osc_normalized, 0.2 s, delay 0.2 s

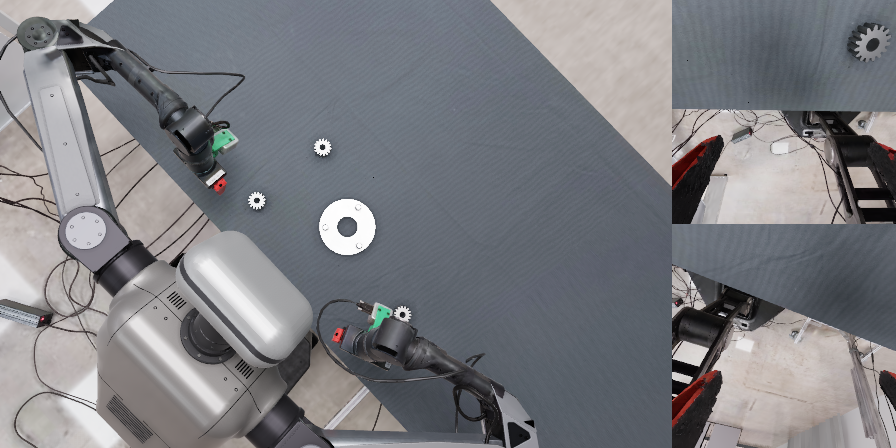R 147 -229 185, -32 -2 -95, 35 -93 -9, 99. L 174 273 158, -22 -6 -97, 0 -100 6, 99. Camera 267 -36 1303, 3 3 -100, 71 -70 1

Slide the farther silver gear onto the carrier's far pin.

[0.000, 0.000, 0.000, 0.000, 0.000, 0.000, -0.99, 0.289, -0.106, -0.090, 0.017, 0.003, 0.176, -1.00]
